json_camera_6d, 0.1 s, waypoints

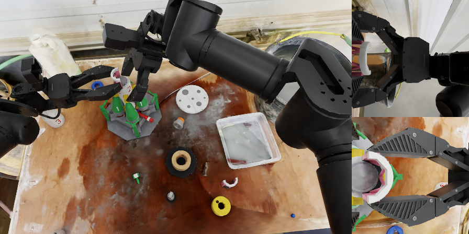R -147 -86 697, -49 50 72, -26 -87 43, 91. L -168 -106 646, 97 -24 10, 26 86 -44, 45. Camera 761, 0 -44 -90
{"right": {"position": [-0.147, -0.086, 0.697], "rotation": [-0.834, -0.024, -0.552, -0.257, -0.867, 0.427], "gripper": 0.091}, "left": {"position": [-0.168, -0.106, 0.646], "rotation": [-0.023, -0.449, -0.893, 0.258, 0.860, -0.440], "gripper": 0.045}}

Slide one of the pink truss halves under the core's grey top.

{"right": {"position": [-0.139, -0.102, 0.676], "rotation": [-0.836, -0.026, -0.548, -0.252, -0.869, 0.427], "gripper": 0.091}, "left": {"position": [-0.169, -0.106, 0.647], "rotation": [-0.022, -0.452, -0.892, 0.258, 0.859, -0.442], "gripper": 0.000}}
